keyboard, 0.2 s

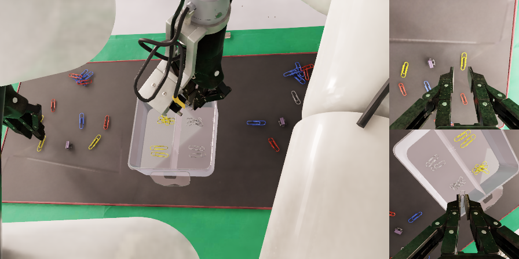R -135 784 432, -22 97 2, -74 -18 65, 7. L -433 816 412, 0 100 0, -98 1 20, 20. Camera 865, -15 89 43, 99 17 0

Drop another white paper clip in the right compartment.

R> a4 f5 q1 j1 x7 L> a3 f5 e2 x1
